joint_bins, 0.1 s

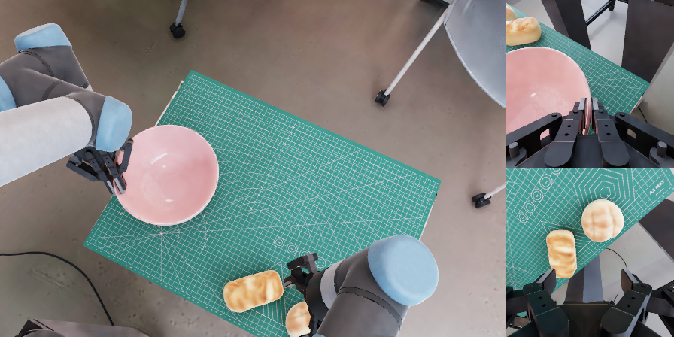R joints -185 -99 136 -111 -78 38, 298 -90 155, -24 24 -94, -71 -71 0, 76. L joints -173 -71 122 -109 -119 156, 347 310 92, -41 -53 -74, -67 73 -15, 6. Camera 224 -47 951, 30 16 -94, 47 -88 0

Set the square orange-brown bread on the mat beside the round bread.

128 128 128 128 128 128 226 131 128 127 130 129 131 0
